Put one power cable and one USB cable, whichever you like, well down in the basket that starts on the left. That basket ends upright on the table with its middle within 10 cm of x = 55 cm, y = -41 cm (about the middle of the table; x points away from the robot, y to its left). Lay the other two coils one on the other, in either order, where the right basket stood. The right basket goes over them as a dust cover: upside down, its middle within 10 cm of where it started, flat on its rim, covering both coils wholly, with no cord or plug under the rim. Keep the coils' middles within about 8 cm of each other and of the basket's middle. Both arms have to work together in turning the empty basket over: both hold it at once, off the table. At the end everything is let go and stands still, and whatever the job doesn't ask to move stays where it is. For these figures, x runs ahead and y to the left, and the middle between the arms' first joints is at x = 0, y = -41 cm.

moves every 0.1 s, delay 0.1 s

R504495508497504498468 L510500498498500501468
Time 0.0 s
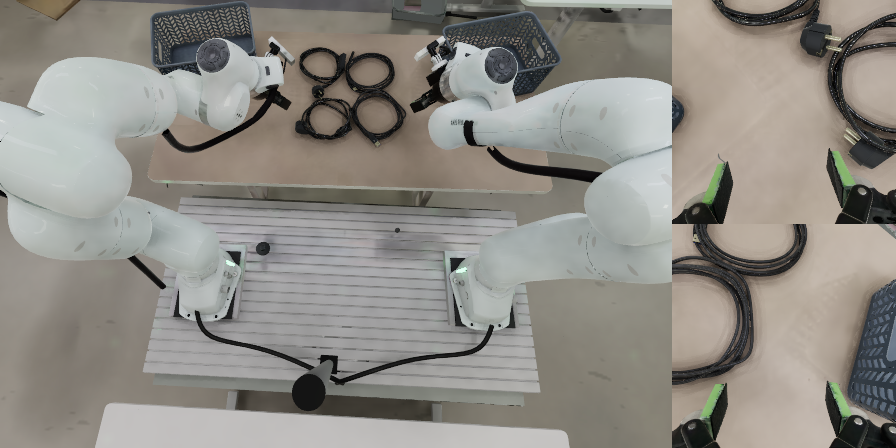C569 R566710427482585549581485556082e609601303 L455713431519587545582511444082e405601311

R509489516494508496468 L520500497496501501468
R512483526492510494469 L530499497495501502471
R512483528491510495479 L531499497495501502481
R513486528492510496489 L533500495495501502490
R514485528494510496500 L532499496495501502500
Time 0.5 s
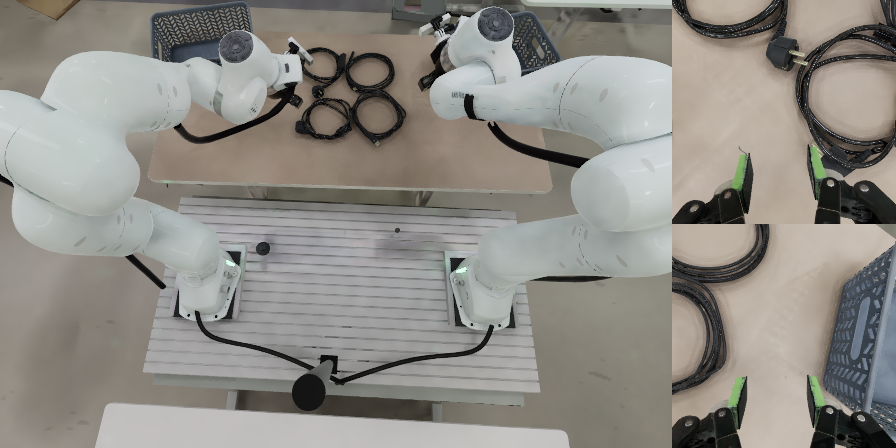C569 R571704437494591540588486545051e606602307 L468713428518591539580510441050e408601314

R515487527495509497500 L532500496495502502500
R515488528495508497500 L533500496496502502500
R516490529495507498500 L533501496496501501500
R516492528495508498500 L532501496496501501500
R514494524495507498500 L532501497497501501500
